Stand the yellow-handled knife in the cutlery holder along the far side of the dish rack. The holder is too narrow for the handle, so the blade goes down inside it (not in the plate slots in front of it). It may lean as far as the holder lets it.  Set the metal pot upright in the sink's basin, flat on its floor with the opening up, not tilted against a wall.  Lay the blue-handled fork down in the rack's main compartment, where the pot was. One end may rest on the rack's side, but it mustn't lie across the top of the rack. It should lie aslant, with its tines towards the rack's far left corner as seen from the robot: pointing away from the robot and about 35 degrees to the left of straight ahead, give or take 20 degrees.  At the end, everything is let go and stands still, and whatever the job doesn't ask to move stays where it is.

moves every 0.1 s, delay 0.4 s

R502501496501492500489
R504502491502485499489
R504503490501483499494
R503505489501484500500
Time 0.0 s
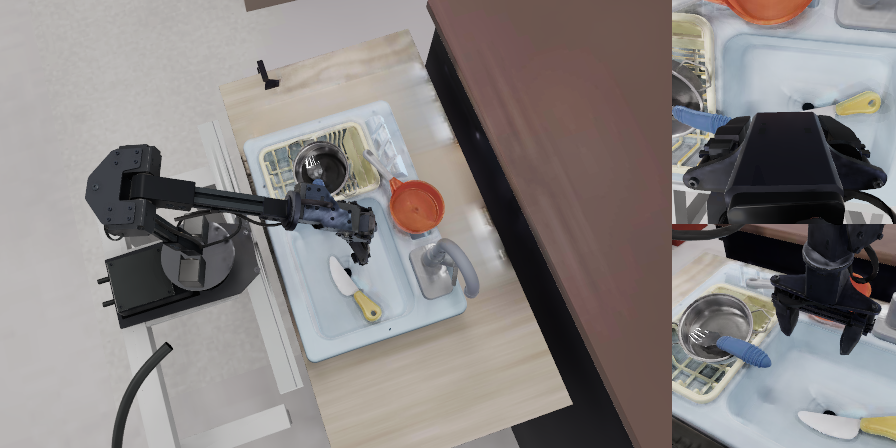C574 R511725310506599511461493592051

R503504490502484500500
R504503489502483500500
R505502489502483499500
R504503490502484499500
R504503489502484499500
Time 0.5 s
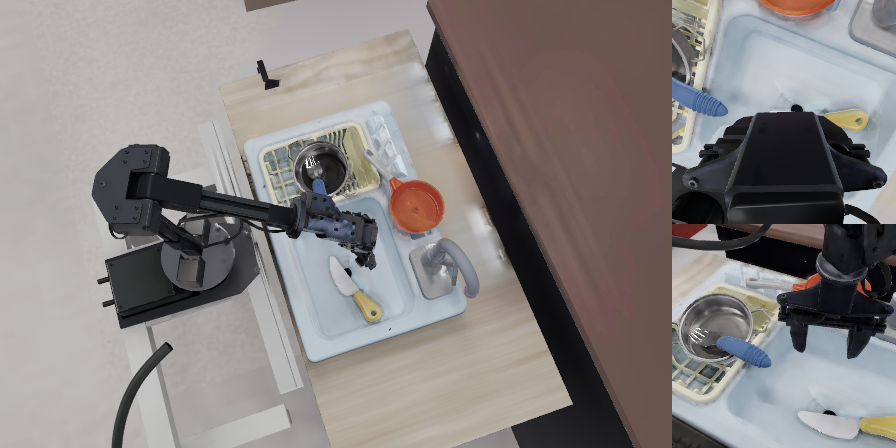C574 R511726307504599512435494576041

R504503489502483499500
R504503489502483500500
R504502489501483500500
R504502488501483499500
R503503487500483499500
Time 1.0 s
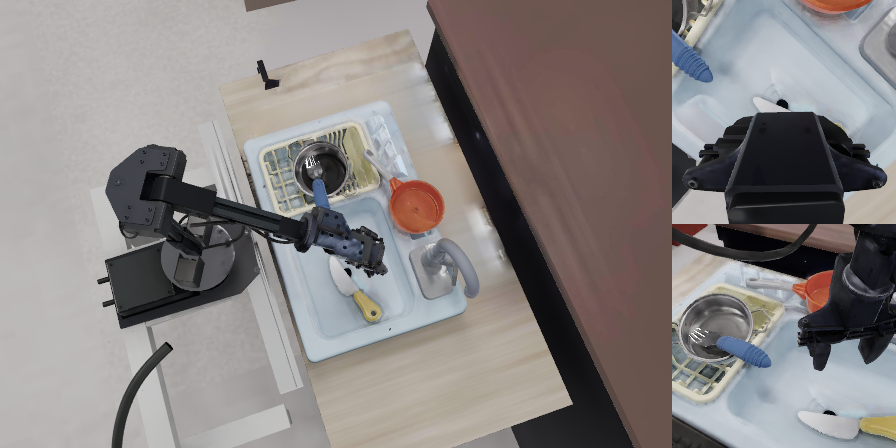C574 R511728302501599514413494549041

R503504487501483500500
R503504488501483500500
R503503488501483499500
R503503487501483500500
R503503487501483500500
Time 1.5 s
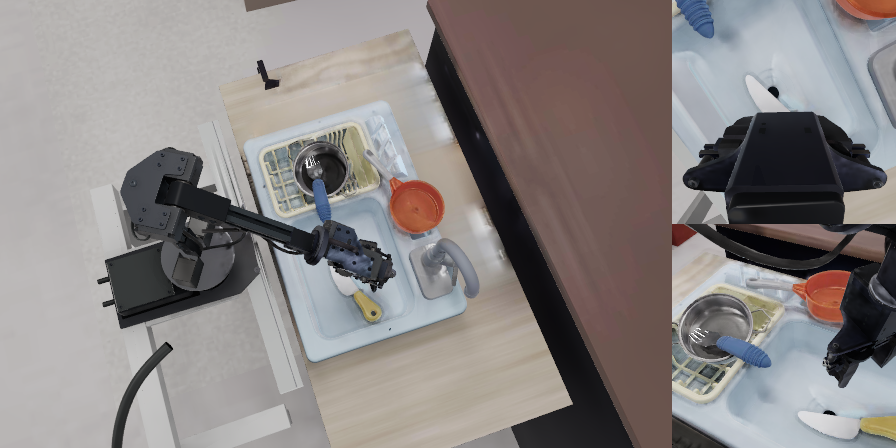C574 R512730298497599515401495516041

R503504487501482499500
R503504488500483499500
R503503488501483500500
R503506488501482499500
R504509489500483498500
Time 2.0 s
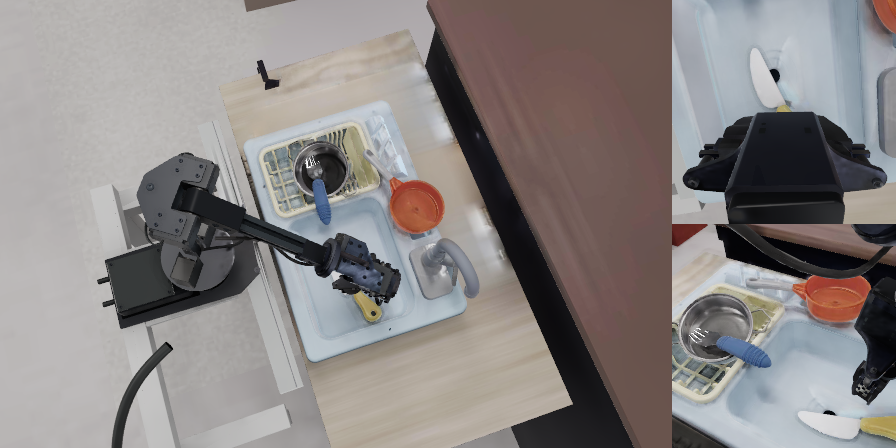C574 R513731293493599514402496481041

R503506492500491499500
R501506496500495500500
R501507497500494499500
R500508498500494500500
R499509499500495501500
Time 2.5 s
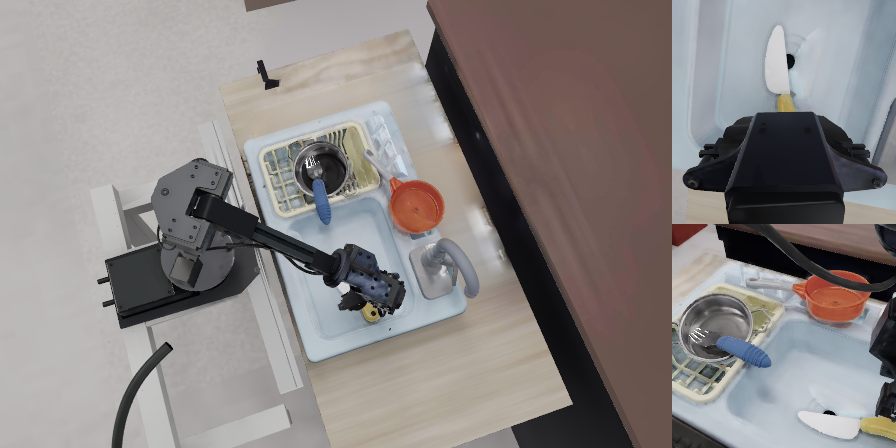C574 R514734289489599513413497451041

R500509500501494500500
R499509501501494500500
R498507500501496501500
R498506500
R499504500500498501500
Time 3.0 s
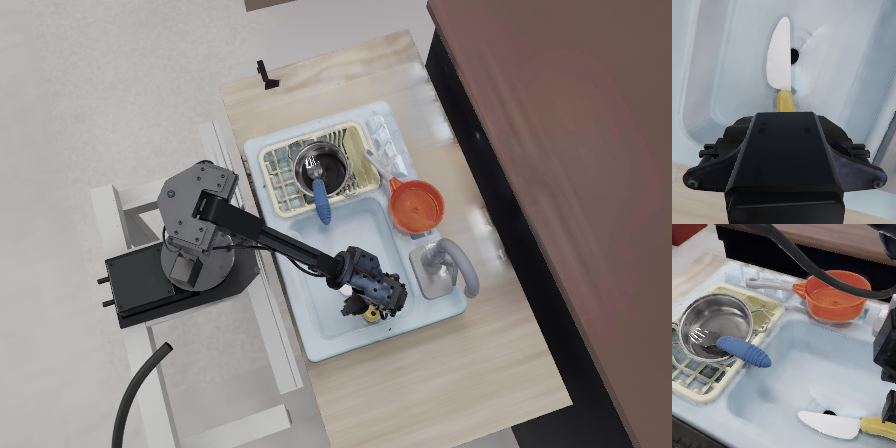C574 R515736288490599511418498443041

R499503500
R499502500
R500502500
R499502500
hold
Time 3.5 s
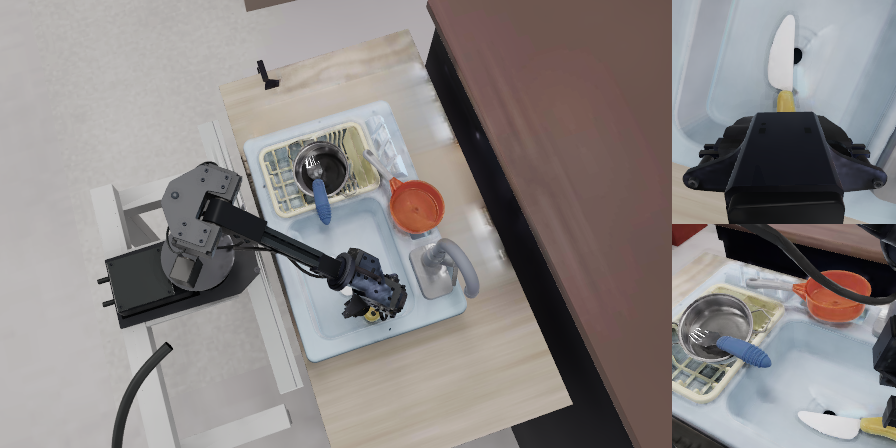C574 R515738287489599511421498439041

hold
hold
hold
R501513500501500500500
R501522501
